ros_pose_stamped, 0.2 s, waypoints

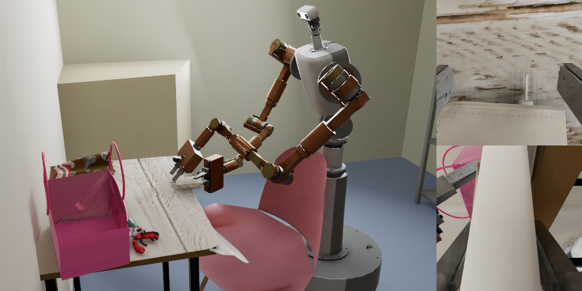R 669 137 14, 76 65 0, 0 0 -100, 23. L 765 149 52, 64 3 -77, 12 -99 5, 55. Base. Camera 788 1921 829, -11 -93 -34, -99 12 0
right_pose: {position: {x: 0.6688, y: 0.1367, z: 0.0141}, orientation: {x: -0.642, y: 0.298, z: -0.295, w: 0.642}}
right_gripper: {position: 0.0229}
left_pose: {position: {x: 0.7655, y: 0.1488, z: 0.0521}, orientation: {x: 0.939, y: 0.064, z: 0.338, w: 0.006}}
left_gripper: {position: 0.0545}
base: {forward: 0.0000, left: 0.0000, turn_left: 0.000}

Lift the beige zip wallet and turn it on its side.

right_pose: {position: {x: 0.6693, y: 0.1366, z: 0.0139}, orientation: {x: -0.643, y: 0.296, z: -0.297, w: 0.641}}
right_gripper: {position: 0.0078}
left_pose: {position: {x: 0.7630, y: 0.1509, z: 0.0641}, orientation: {x: 0.936, y: 0.087, z: 0.340, w: 0.014}}
left_gripper: {position: 0.0561}
